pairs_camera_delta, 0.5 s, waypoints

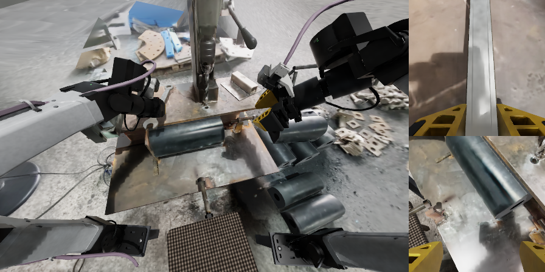R 149 -62 358, -67 25 70, 30 -77 56, 60. L -182 -105 510, 10 -12 99, 99 5 -9, 21. Camera 560, 0 -57 -82

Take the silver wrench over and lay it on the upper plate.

R: rotation rx=+0.1 ry=-0.1 rz=+0.0 grip=+1 | L: position x=-17 y=-5 z=+29 rotation rx=+2.2 ry=-7.1 rz=-5.6 grip=-21
